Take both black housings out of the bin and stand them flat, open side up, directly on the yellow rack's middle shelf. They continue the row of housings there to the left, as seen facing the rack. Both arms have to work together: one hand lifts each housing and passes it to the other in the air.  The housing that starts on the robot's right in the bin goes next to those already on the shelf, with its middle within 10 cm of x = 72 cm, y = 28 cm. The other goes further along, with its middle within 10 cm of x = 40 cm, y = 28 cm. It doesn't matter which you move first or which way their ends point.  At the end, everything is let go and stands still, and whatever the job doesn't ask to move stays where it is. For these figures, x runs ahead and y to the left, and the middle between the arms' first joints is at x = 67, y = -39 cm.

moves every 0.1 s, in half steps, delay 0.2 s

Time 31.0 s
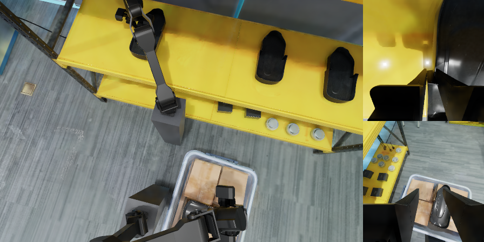C578 R545700210562578498495501400040 L438739424503600491598495479012

L492500497
L500500500
hold
hold
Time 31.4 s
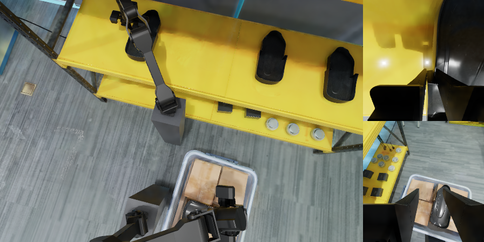C578 R545700210562578498495501400040 L435739423503600491598495480012

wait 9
L501504499
L500508500
L500510500
L500510500
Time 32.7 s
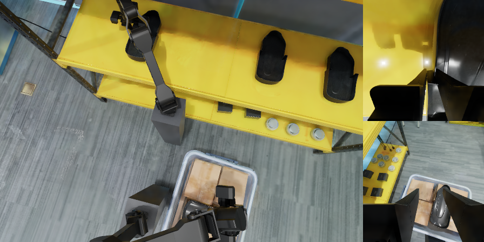C578 R545700210562578498495501400040 L435740423504600491598495480012

L500508500
L500508500
L499510499
L500510500
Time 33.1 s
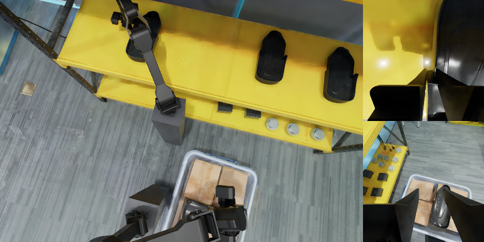C578 R545700210562578498495501400040 L435742423504600491598495480012

L499510499
L499510499
L500510500
L500510500
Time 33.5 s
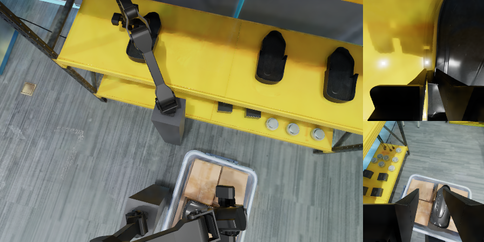C578 R545700210562578498495501400040 L435743423504600491598495480012

L500510497
L499510499
L500510500
L500510500
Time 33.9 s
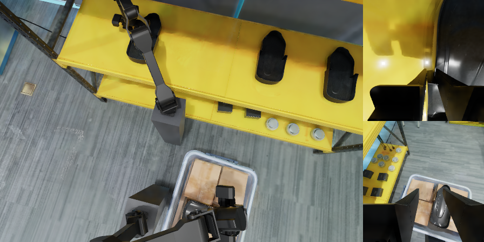C578 R545700210562578498495501400040 L435745423504600491598495480012

L499510499
L499510499
L499510499
L500510500
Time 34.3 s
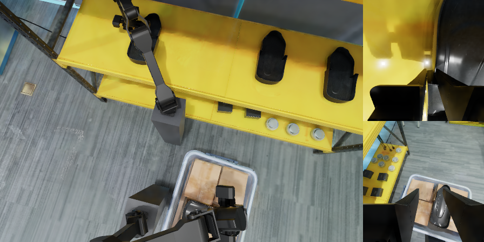C578 R545700210562578498495501400040 L435747423504600491598495480012

L499512499
L500500500
L500500500
L500504500
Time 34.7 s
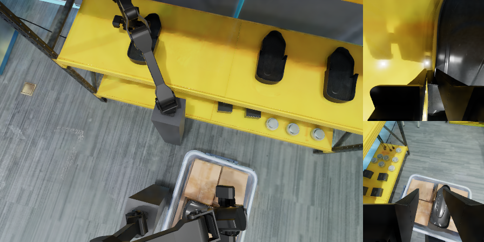C578 R545700210562578498495501400040 L435747423504600492598495480012

L499502499
hold
L499502499500500500536
L501502499500500500536
L500500500500500500531
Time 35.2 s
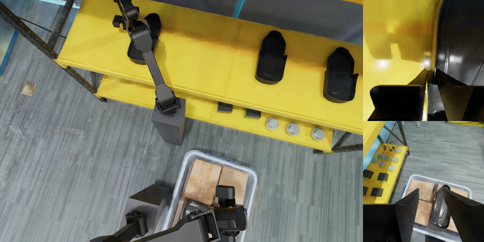C578 R545700210562578498495501400040 L436747423504600491598494480027

L499498499500500500510
L497478500
L500458500
L497428494506500500500
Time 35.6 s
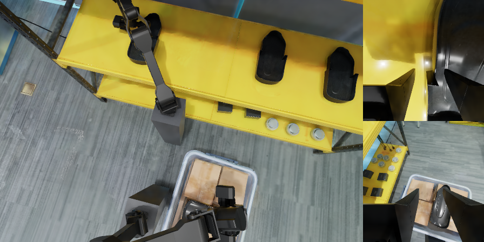C578 R545700210562578498495501400040 L435747423504600492598495480048

L496412482507500499500
L488412461514500498500
L487418446517500495500
L486438450516500496500
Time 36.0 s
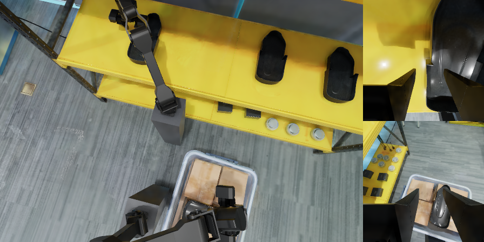C578 R545700210562578498495501400040 L435731419505600495598494479048

L490452463514500498500
L499476479507500499500
L499492493
hold
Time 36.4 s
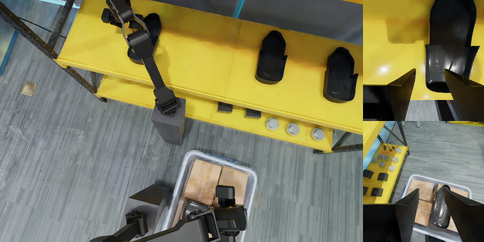C578 R545700210562578498495501400040 L432721412507600506598494479048

hold
hold
R504504499
R510516493
R520534486499502501500
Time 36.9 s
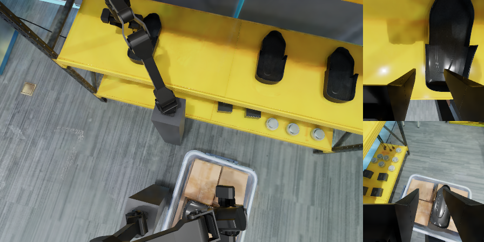C578 R545700210562578498495502400040 L432721412507600506598494479048

R527554479498504504500
R532570470500508506500
R532586461500508506500
R530600453500510506500
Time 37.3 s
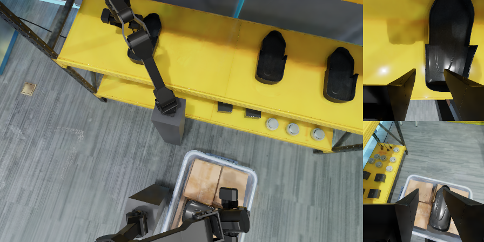C578 R550709206561579496492501400040 L432721412507600505598494479048

R525610445498510507500
R516618438498512507500
R503626434498512507500
R492628430501512507500
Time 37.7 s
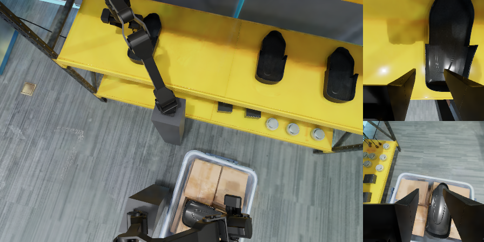C578 R554733194556582490483500401040 L432721412507600505598494479048

R476626429501512507500
R464622433501512507500
R451618436501512507500
R439610442501512507500
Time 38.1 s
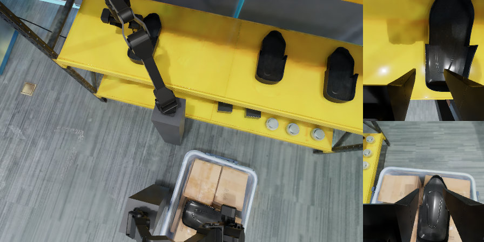C578 R548758180551585486474500403040 L432721412507600506598494479048

R432600452503512506500
R428588458503512506500
R427574467503510506500
R427562473503510506500
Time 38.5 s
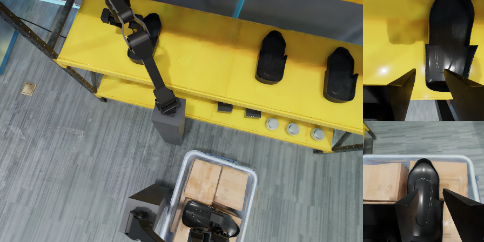C578 R536775172547586483467500406040 L432721412507600506598494479048

R434552480503508506500
R442540486503508503500
R455530493501506501500
R465522498
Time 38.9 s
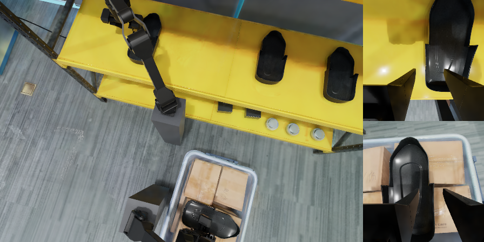C578 R522785168544588482460501408040 L432721412507600506598494479048

R477512499501502501500
R492504500
R496502501
hold
